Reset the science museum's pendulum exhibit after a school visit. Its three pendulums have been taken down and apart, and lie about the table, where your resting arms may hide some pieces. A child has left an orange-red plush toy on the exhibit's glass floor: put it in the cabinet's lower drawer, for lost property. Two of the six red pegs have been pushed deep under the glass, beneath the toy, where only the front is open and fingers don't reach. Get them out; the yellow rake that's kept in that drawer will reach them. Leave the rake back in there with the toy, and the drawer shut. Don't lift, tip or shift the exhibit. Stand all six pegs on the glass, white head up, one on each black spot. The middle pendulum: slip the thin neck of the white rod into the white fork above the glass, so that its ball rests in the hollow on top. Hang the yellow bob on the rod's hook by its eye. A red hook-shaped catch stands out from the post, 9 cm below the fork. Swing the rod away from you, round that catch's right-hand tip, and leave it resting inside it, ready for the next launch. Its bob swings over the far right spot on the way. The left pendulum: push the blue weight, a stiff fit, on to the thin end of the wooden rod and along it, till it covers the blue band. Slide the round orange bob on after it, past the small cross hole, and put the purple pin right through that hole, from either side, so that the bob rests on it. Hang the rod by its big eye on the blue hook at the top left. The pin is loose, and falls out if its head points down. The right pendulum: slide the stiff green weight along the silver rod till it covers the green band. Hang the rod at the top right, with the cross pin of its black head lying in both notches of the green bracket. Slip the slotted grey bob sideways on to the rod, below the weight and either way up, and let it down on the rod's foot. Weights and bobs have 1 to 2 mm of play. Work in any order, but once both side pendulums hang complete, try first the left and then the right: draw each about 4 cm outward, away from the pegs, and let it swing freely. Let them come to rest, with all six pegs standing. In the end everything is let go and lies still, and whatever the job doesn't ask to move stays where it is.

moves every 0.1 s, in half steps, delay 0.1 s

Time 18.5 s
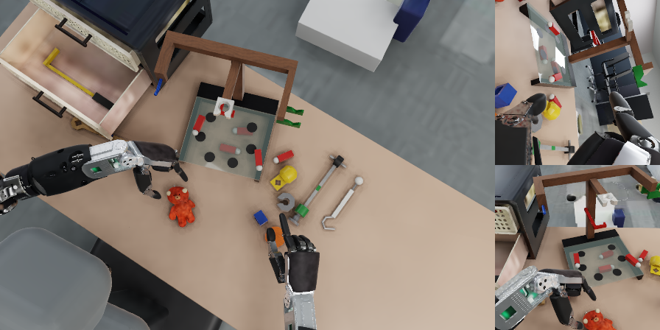C577 R518737270474520594531409528067e525718164 L459761295530587461582498558061e370736288

L504500498
hold
hold
L503512497
L504522494
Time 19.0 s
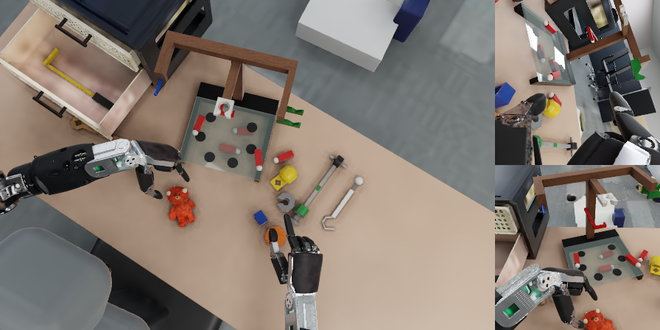C577 R519737270475520595534410528067e524719164 L459761295529587460582499557061e371736288

L505534491
L506542489e498490510
L504536489e498484516
L499526498
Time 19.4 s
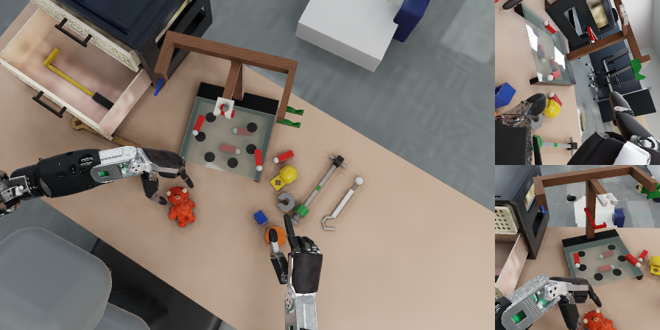C577 R519737270475520595534410528067e524719164 L461768292529586459582499557062e372736288

L503518497
L503514497
L501508497e499490509
Le498488510
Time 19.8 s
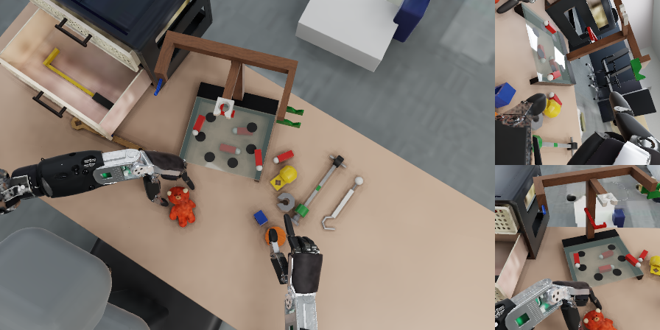C577 R519737270475520595535410528067e524719164 L461771291529587459582499557062e372735289

L498500505
hold
hold
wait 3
L500500500499500498460
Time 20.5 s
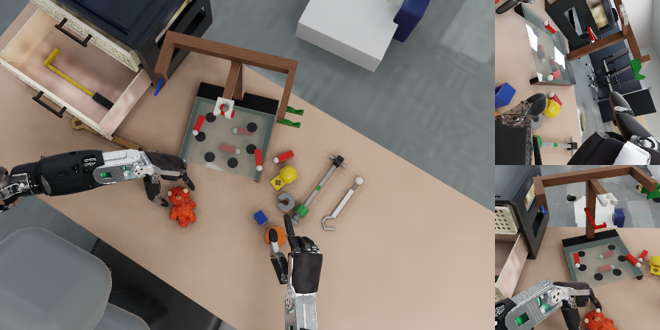C577 R519737270475520595535410528068e524719164 L461772291529587460582499557062e372734290

L500500500500500500460
L500500500500500500460
L500500500500500500464
L500500500500500500464
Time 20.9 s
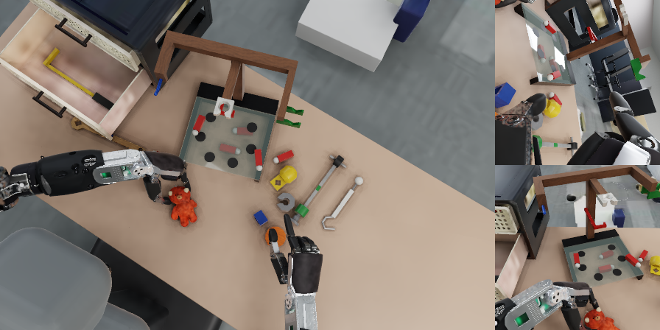C577 R519737270475520595535410528068e524719164 L461772291529587459582499557041e372734290

L500500500500500500464
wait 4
L500484500
L500466500
L477446501498494496490
L452440501495486498490e439470515
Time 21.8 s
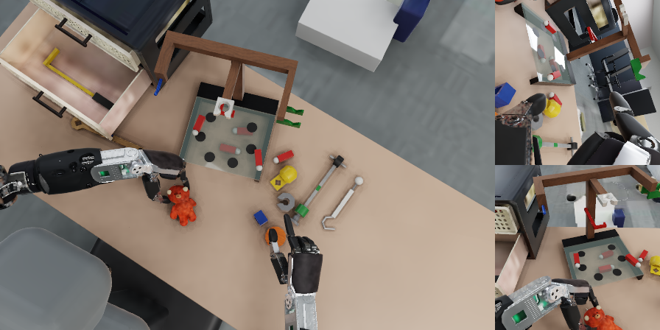C577 R519737270475520595535410528068e524719164 L460767292530587460581499558041e369733291

L420444502491478499490e407468505
L404448500490474498490
L395452499488470497490
L395450499488470498490
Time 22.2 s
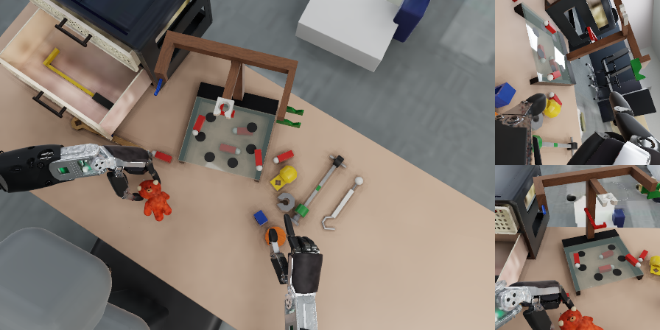C577 R519737270475520595535410528068e524719164 L443756292538583460570503572041e351727289

L397450507490468498490e393454454
L398452515490468498490e400446449
L404456535494468501490
L410460549496468502490
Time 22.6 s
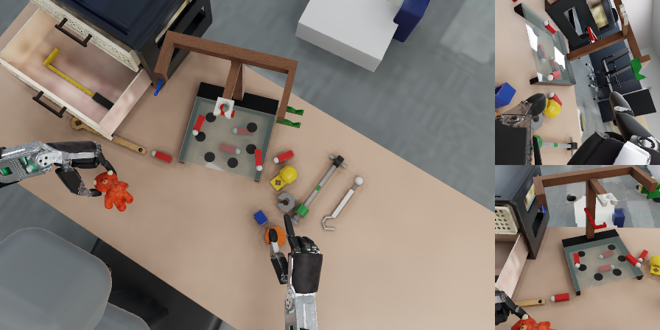C577 R519737270475520595535410528068e524719164 L422745295548580464551508586041e331719280

L421466569496468502490
L431470584499470503490
L447478599502472504490
L458484605504474505490
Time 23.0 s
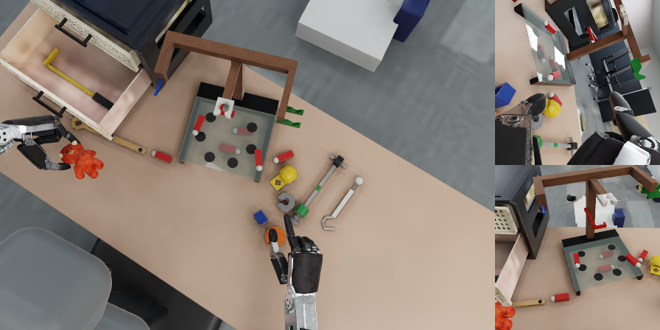C577 R519737270475520595535410528068e524719164 L407738311554580474530510595041e322711274

L468486609506478504490e512472534
L476490611506480504490e521474543
L481492613507480506490
L483492614507482506490
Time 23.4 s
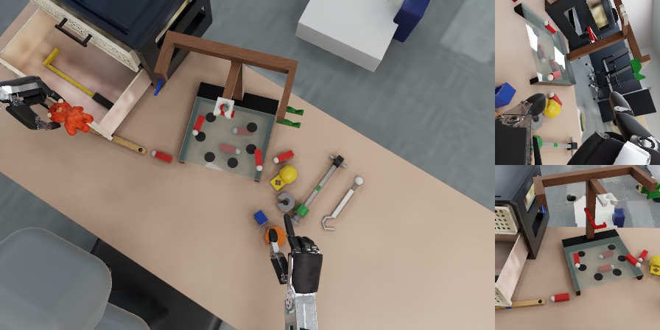C577 R519737270475520595535410528068e524719164 L400736334554583486514507599041e325707281

L487492612506482504490
L487494612506482504490
L487496612506482504490
L486496610507482506490e561482550
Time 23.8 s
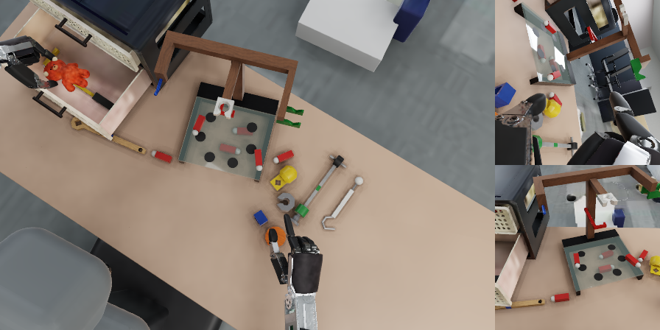C577 R519737270475520595535410528068e524719164 L396735358552586498500503600041e334706290

L492528582506486504490e553494538
L496558556503490501490
L499586524
L502588506
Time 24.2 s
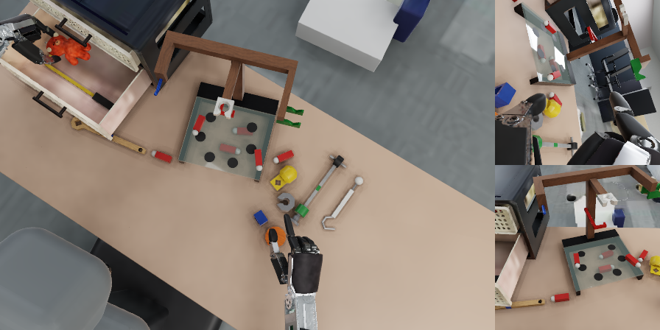C577 R519737270475520595535410528068e524719164 L394743373550587505491499600041e344707297

L501584497
L501574497
L502556499
L503544497
